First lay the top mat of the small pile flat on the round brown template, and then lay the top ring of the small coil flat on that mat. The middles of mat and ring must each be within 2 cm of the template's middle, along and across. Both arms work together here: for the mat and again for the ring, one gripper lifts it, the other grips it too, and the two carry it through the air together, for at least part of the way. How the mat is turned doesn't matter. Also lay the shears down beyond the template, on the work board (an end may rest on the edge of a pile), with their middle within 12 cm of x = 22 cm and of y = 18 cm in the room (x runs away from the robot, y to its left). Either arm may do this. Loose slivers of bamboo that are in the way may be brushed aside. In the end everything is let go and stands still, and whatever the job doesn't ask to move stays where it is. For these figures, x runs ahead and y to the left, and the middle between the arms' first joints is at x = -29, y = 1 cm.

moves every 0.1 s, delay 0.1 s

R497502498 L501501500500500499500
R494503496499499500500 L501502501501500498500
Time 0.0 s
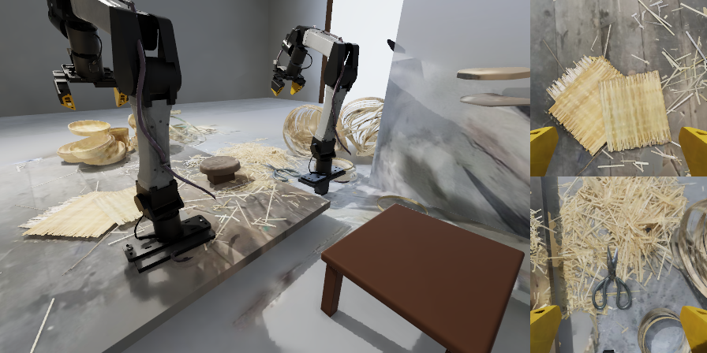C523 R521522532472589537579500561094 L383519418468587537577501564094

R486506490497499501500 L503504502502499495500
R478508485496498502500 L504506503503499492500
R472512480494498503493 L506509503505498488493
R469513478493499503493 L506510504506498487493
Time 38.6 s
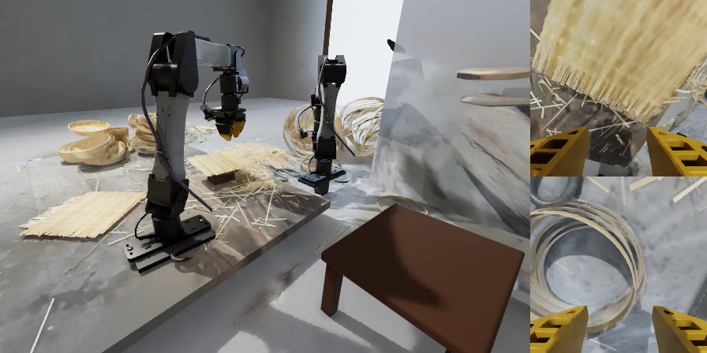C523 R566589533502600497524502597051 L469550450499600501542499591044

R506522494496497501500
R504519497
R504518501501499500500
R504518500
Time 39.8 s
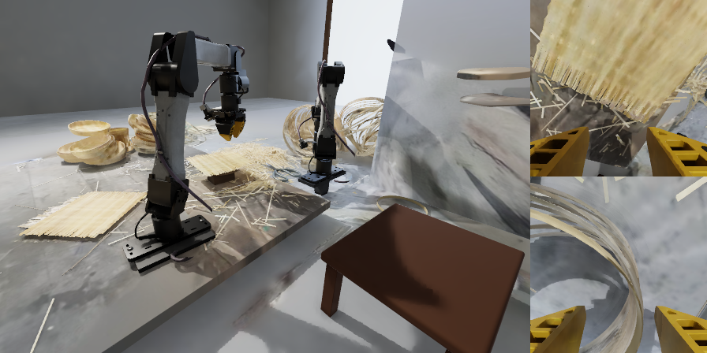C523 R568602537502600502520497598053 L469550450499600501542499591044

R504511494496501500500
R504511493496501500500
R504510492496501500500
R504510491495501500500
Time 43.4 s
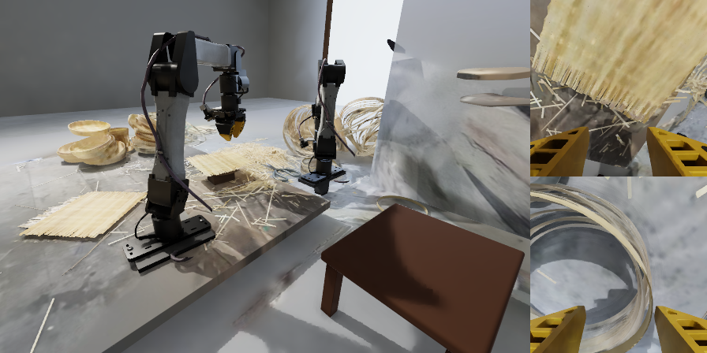C523 R567599532502600499520501598054 L469550450499600501542499591044

R501497505
R501497505
R501498503
hold
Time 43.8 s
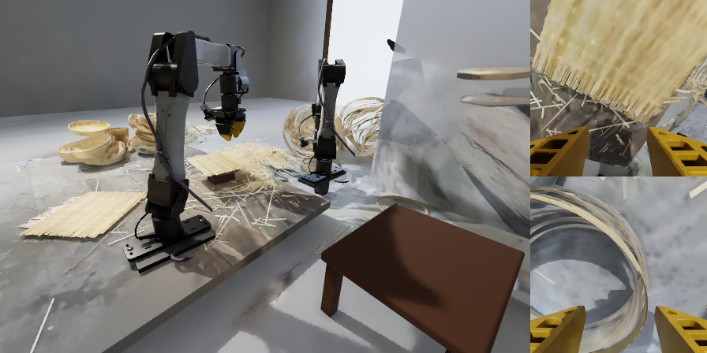C523 R568598533502600500520500598054 L469550450499600501542499591044

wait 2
R501500503
R502500505
R503500509500501500513
R504502510499501500513
R504506509498500500513
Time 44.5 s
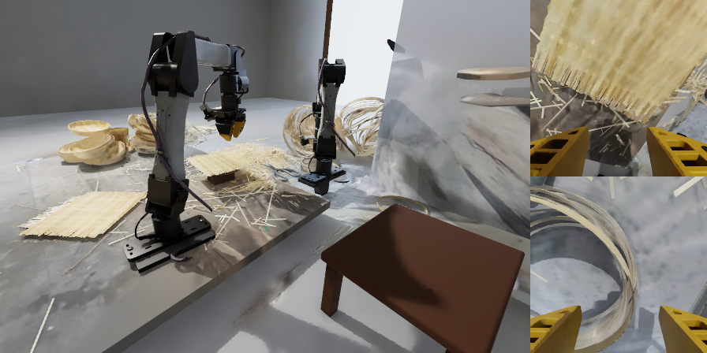C523 R569597536502600503521497598063 L469550450499600501542499591044

R503510504496500501507
R501516497494499501500
R500518494494499501500
R499517493494498501500
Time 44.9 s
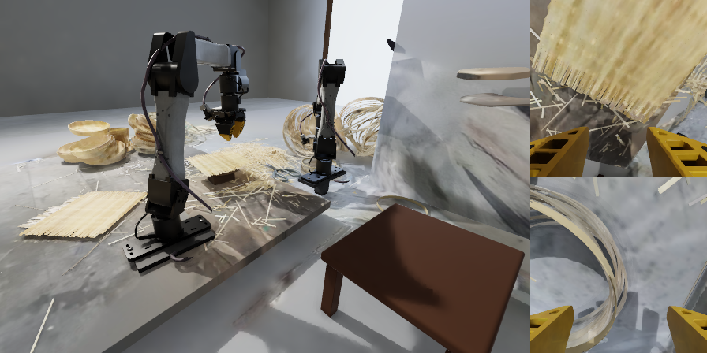C523 R570597539502600502522497597073 L469550450499600501542499591044

R499517493495499501500
R499518494496499501500
R499519494496499501500
R499520493496498501500
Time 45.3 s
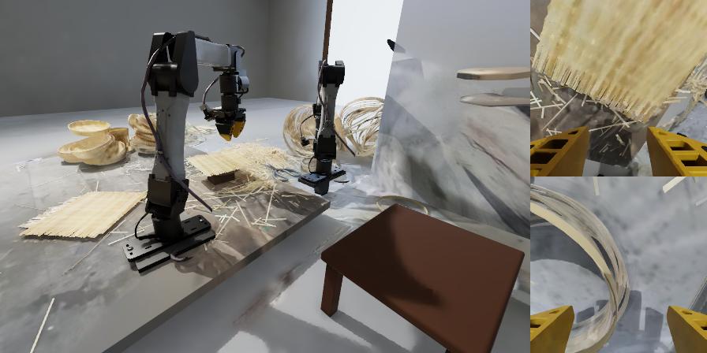C523 R570599539502600501522498597073 L469550450499600501542499591044

R499520493496498500500
R499518492496498500500
R498517491496498500500
R498516489496498500500
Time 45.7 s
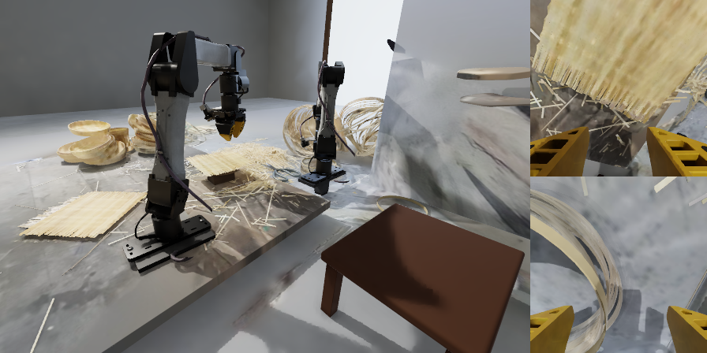C523 R570601541502600504522496597073 L469550450499600501542499591044

R498515487495498501500
R497516485494498501500
R497516485494498501500
R497516485494498501500
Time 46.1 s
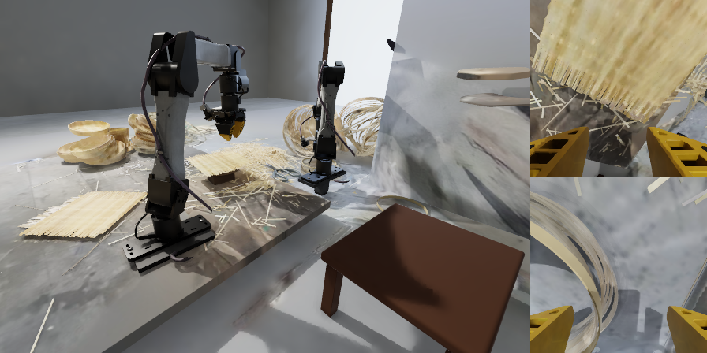C523 R570601542502600505523495597073 L469550450499600501542499591044

R498513487494498501500
R499507493497499500500
R500503497
hold
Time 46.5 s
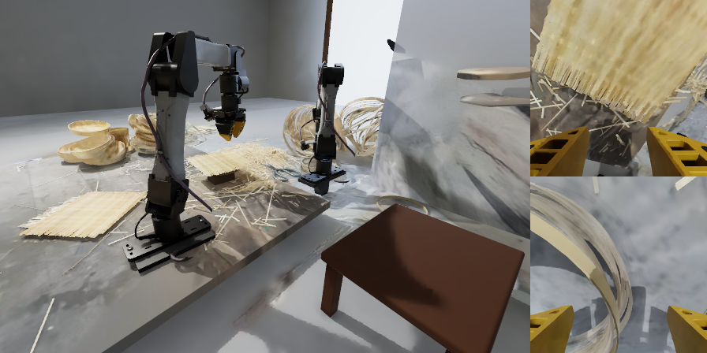C523 R570604538502600500521500598073 L469550450499600501542499591044

hold
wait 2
R500499501500500500495
R500499500500500500495
R500499500500500500492
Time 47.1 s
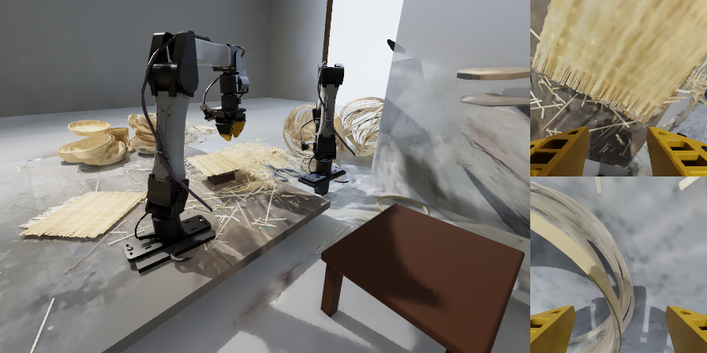C523 R570605538502600500521500598070 L469550450499600501542499591044

R500499501500500500492
R500499501500500500492
R500499501500500500492
R500499500500500500492
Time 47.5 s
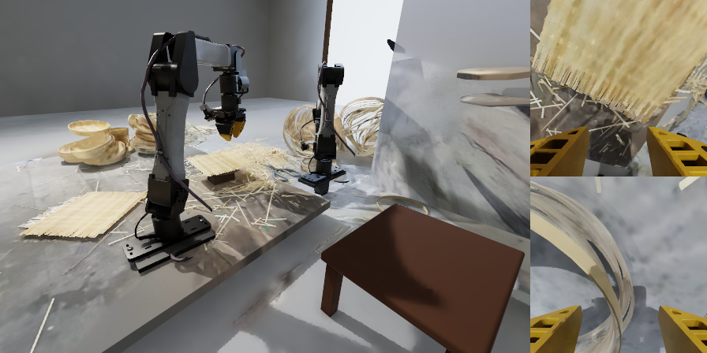C523 R570605538502600500521500598058 L469550450499600501542499591044

R500499501500500500492
R500498501500500500492
R500498502500500500492
R503496502501500500492
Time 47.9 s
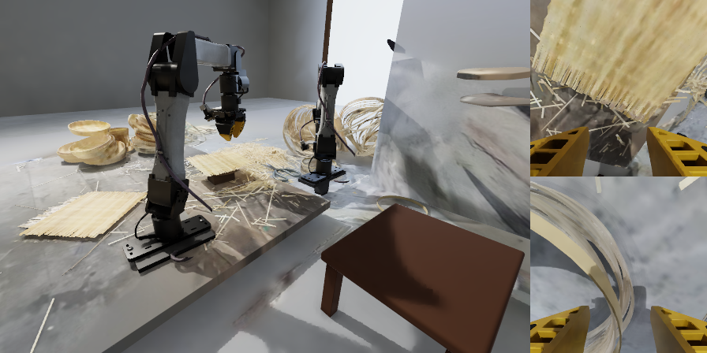C523 R570605538502600500521500598045 L469550450499600501542499591044

R506495502501500499492
R514495503501500499492
R520495504501500499492
R526495505501499499492
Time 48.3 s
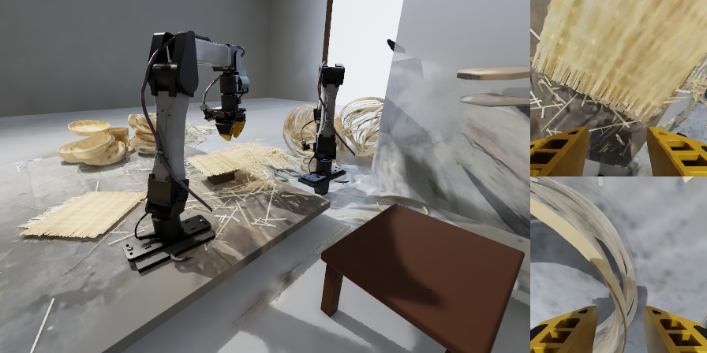C523 R572605537501600499522501598033 L469550450499600501542499591044

R528495507502498499492
R528497505501498499492
R526498502501498499492
R520498502501498499495
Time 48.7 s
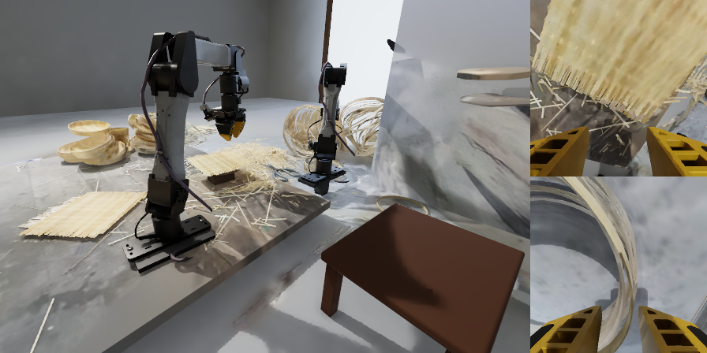C523 R580604537501600499523500597028 L469550450499600501542499591044

R517498502501498499495
R515498502501498499506
R514498502
R513499503
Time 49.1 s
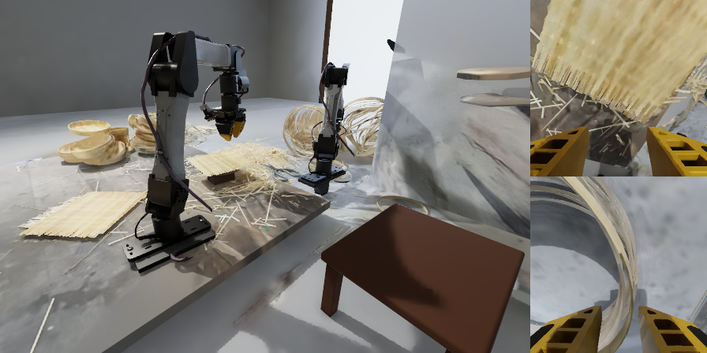C523 R584604536501600499522500598028 L469550450499600501542499591044

R511499503
R512500503
R512501503
R510502503
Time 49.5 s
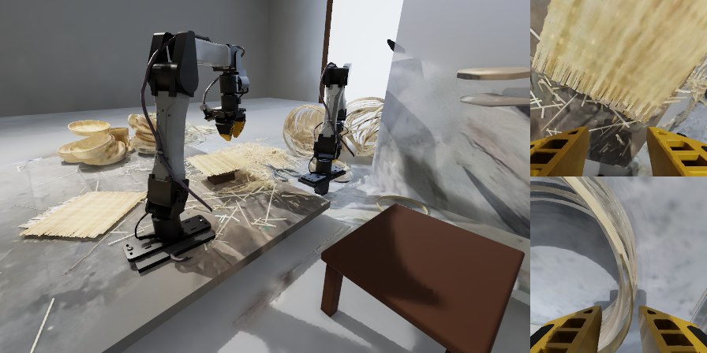C523 R587604535501600500522500598028 L469550450499600501542499591044

R507502503
R505502503
R505502503
R505502503
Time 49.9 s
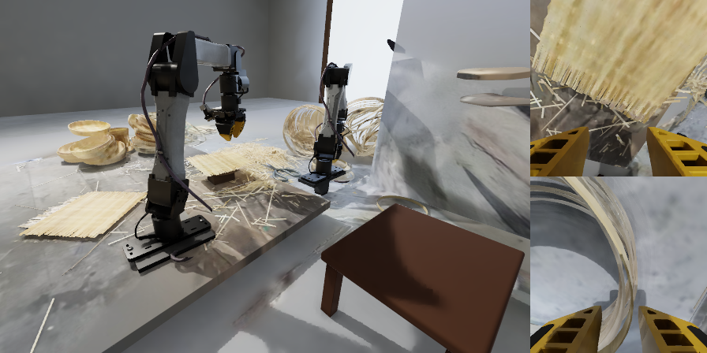C523 R588604535501600500521500598028 L469550450499600501542499591044

R505502503
R504502502
R502502501
R502502501
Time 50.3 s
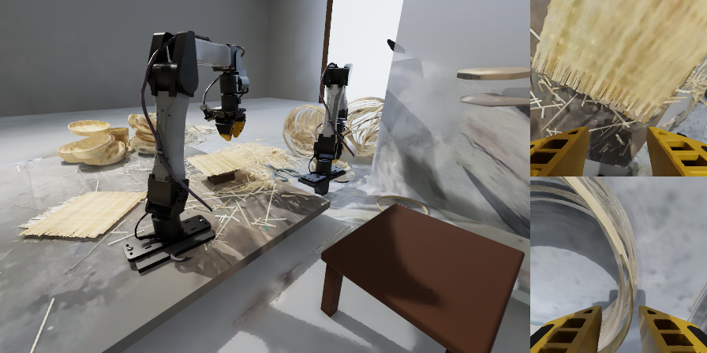C523 R588604536501600500521500598028 L469550450499600501542499591044

R502502501
R502502501
R502502501
R502502501
R502502501
R502502501
R502502501
R502502501
R502501500500497500500
R503501500500494500500
R503501499500491500500
R503500499500489500500
R502500499499491500500
R501500499499493500500
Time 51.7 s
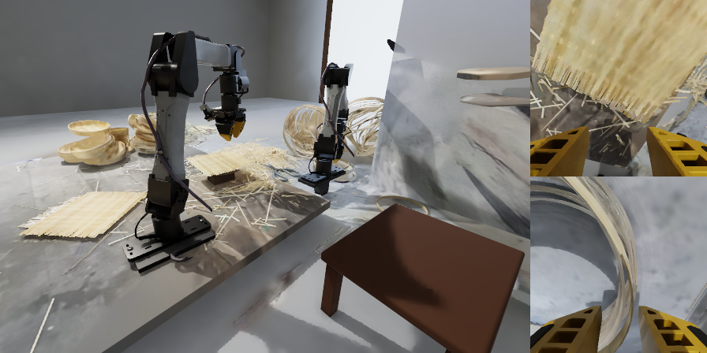C523 R589604536501600500514500599028 L469550450499600501542499591044

R501500500500496500500
hold
hold
hold
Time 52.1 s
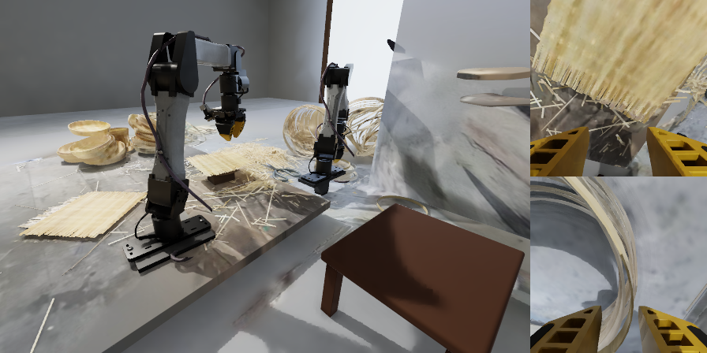C523 R589604536501600500509500600028 L469550450499600501542499591044

hold
R500500500500500500514
R500500500500500500508
hold
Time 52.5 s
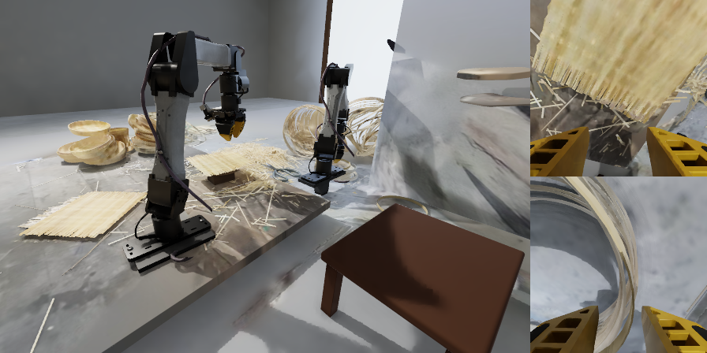C523 R589604536501600500509500600035 L469550450499600501542499591044

hold
hold
hold
hold
R500498501500500499519
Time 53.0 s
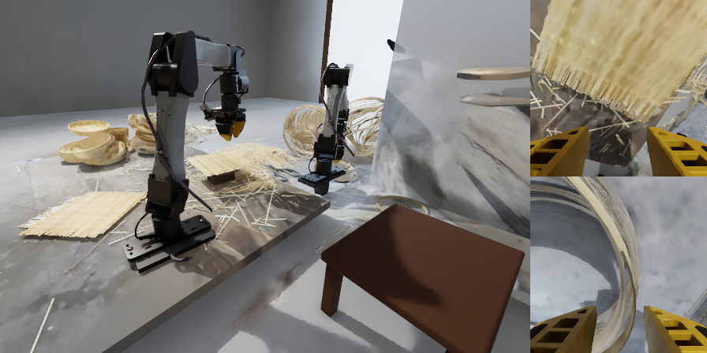C523 R589605535501600499509500600036 L469550450499600501542499591044

R500498501500500499519
R500490501500500499510
R500483501
R499482504501504499500
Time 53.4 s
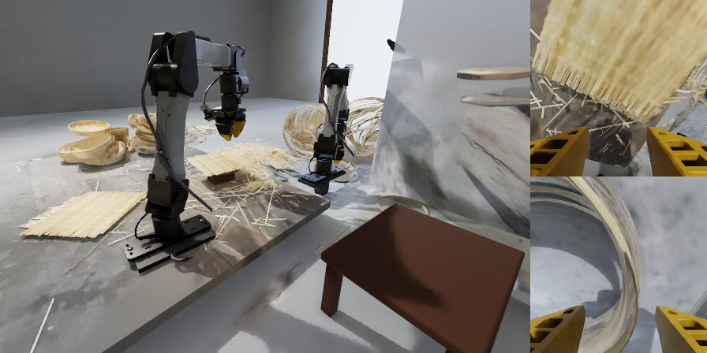C523 R589604535500600498509502600055 L469550450499600501542499591044

R498483510504507498500
R498487510504509498500
R495490508502510499495
R492492509502511499495
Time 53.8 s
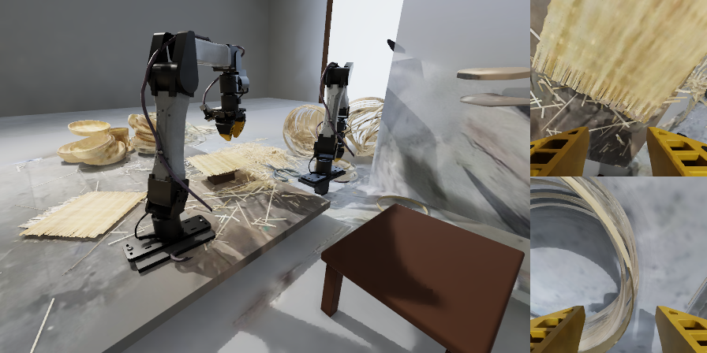C523 R589602535501600498515502599054 L469550450499600501542499591044

R492493510502511499493
R494494508502508499495
R497494507502505499500
R498494506502502499500
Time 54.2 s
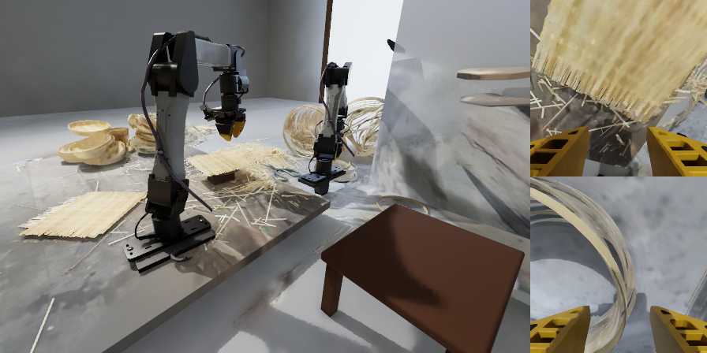C523 R588601536501600498523502597046 L469550450499600501542499591044

R498494506
R497494506
R498494505
R499495503
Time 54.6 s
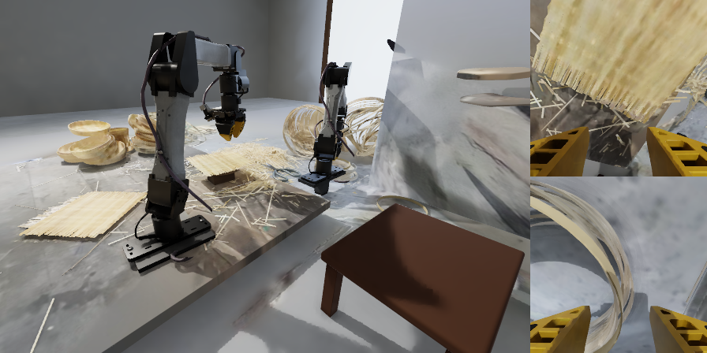C523 R587601537501600499525501597046 L469550450499600501542499591044

R500496502
hold
hold
hold
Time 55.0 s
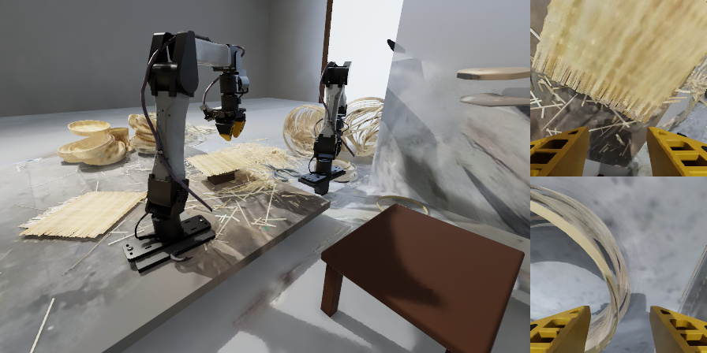C523 R587600538502600500525500597046 L469550450499600501542499591044

hold
R500501499500500500460
R500501500500500500460
R500501500500500500477
hold
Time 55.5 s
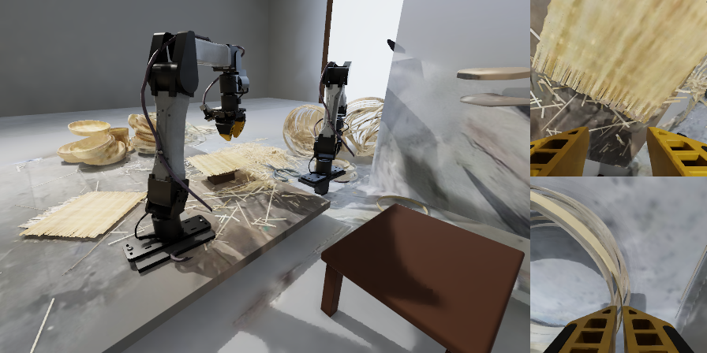C523 R587600538502600500525500597002 L469550450499600501542499591044

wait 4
R500498499
R500495499
R500489502
R500484506
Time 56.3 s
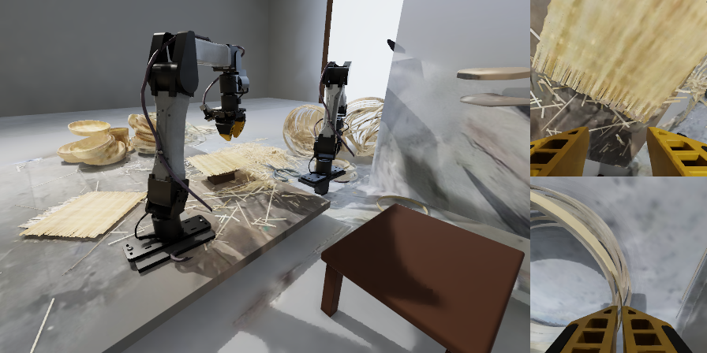C523 R587599537501600499525501597002 L469550450499600501542499591044

R500484510
R500487511
R500492507
R500496504
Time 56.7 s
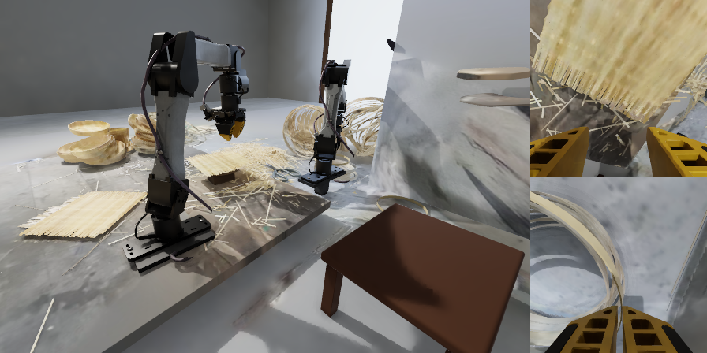C523 R587595540502600500524500597002 L469550450499600501542499591044

hold
hold
hold
R500495500
R500492501
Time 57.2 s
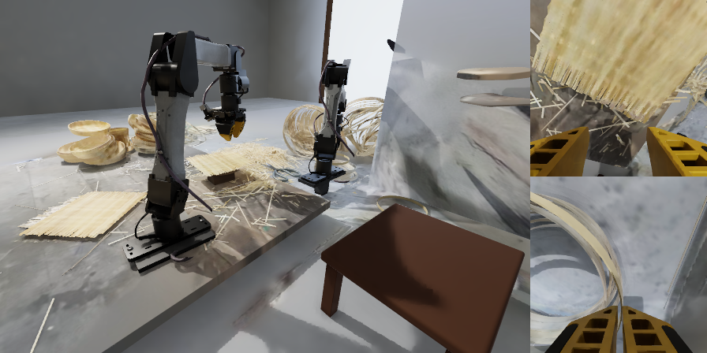C523 R587594540502600500525500597002 L469550450499600501542499591044

R500483503
R499476504
R493471504
R487471502
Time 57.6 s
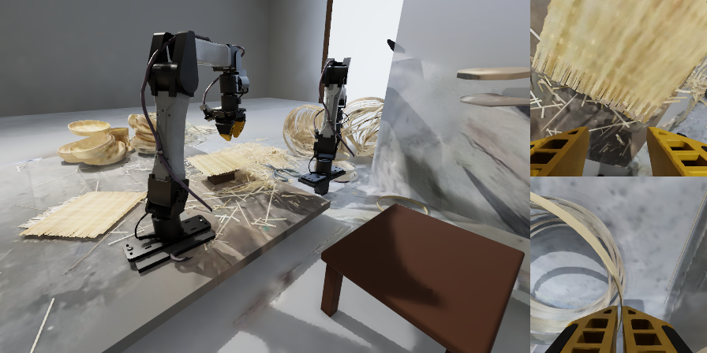C523 R586589540501600498524502597002 L469550450499600501542499591044

R477477496502502499499
R471482492502503499499
R466486487501504500499
R463492480498505501499
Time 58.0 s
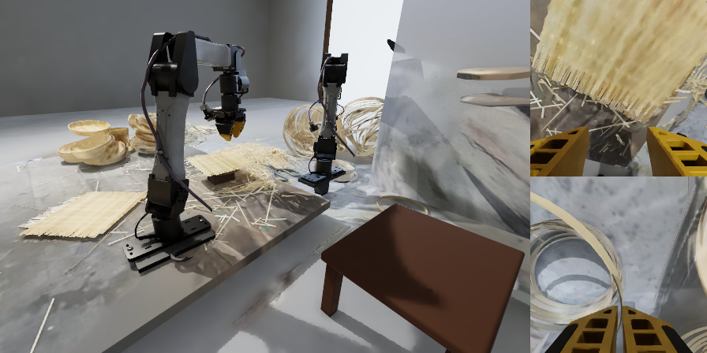C523 R578580540503600503523497597002 L469550450499600501542499591044

R463497476496505501499
R463498476496506501499
R463497476497506501499
R464496476497506501499
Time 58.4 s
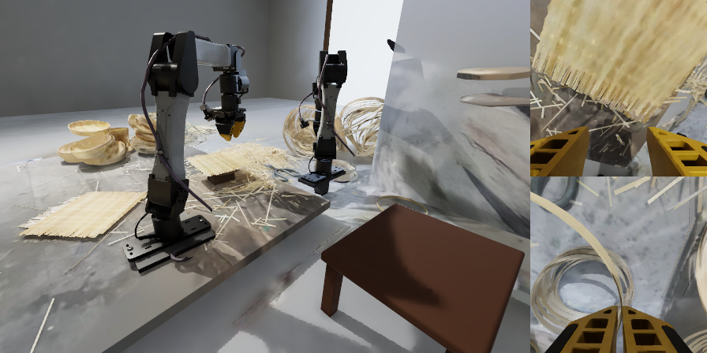C523 R565575536502600503524497597002 L469550450499600501542499591044

R464496476497506501499
R465497476496507501499
R465498476496507500499
R465498477496507500499
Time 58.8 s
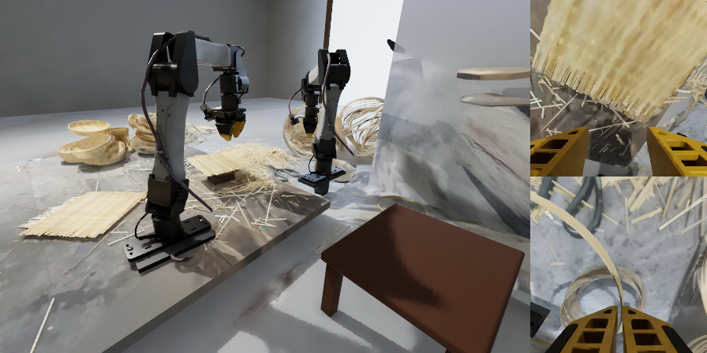C523 R552570531502600503525496597002 L469550450499600501542499591044

R466497478497507500499
R467495479498508500499
R467494481498508500499
R466492483499508500499
